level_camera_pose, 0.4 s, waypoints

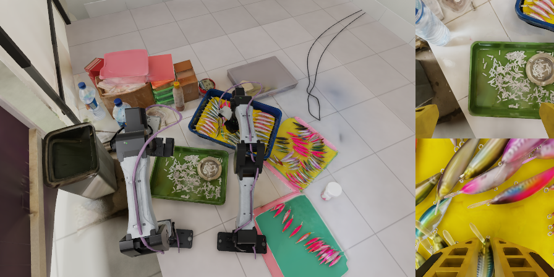R 135 911 583, -6 99 14, 68 -6 74, 14. L -182 686 364, 1 89 45, 100 1 -5, 94. Camera 994, 1 87 50, 100 -1 0
R534728396494599514568494574014 L455672341501589545600501495094

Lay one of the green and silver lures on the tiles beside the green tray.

R534726396494599513568494574009
